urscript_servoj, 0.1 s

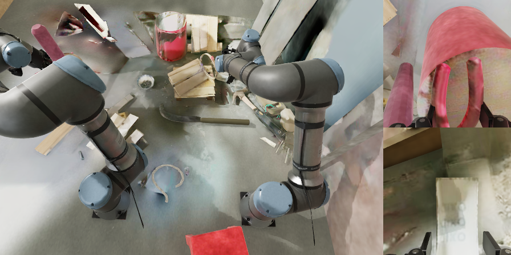R joints -75 -130 -85 -51 99 -61, 714 -216 15, 4 16 -99, 97 -24 0, 63. L joints -37 -100 -97 -76 67 -65, 512 592 227, 29 -27 -92, 86 48 13, 53. Camera -178 -17 1019, 48 0 -87, 4 -100 2
servoj([-1.3139, -2.2654, -1.4841, -0.8828, 1.7208, -1.0664]) # right
rq_move(71) # right
servoj([-0.6506, -1.7384, -1.6964, -1.3211, 1.1685, -1.1287]) # left
rq_move(101) # left

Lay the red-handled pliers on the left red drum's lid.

rq_move(80) # right
rq_move(201) # left
